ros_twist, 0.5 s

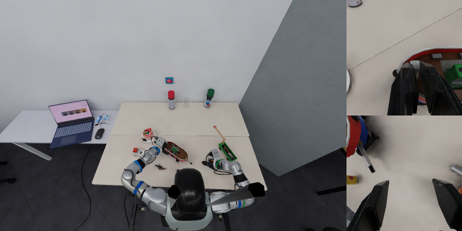R 260 -156 73, 43 53 -73, 33 -84 -42, 57. L 383 124 116, 71 -50 -50, -58 -81 -1, 11. Camera -72 47 1008, 63 2 -78, 0 -100 -3

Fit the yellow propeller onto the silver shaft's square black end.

right_twist: {linear: {x: -0.009, y: -0.158, z: -0.049}, angular: {x: -0.27, y: -0.30, z: -0.95}}
right_gripper: {position: 0.058}
left_twist: {linear: {x: 0.000, y: 0.000, z: 0.000}, angular: {x: 0.00, y: 0.00, z: 0.00}}
left_gripper: {position: 0.000}
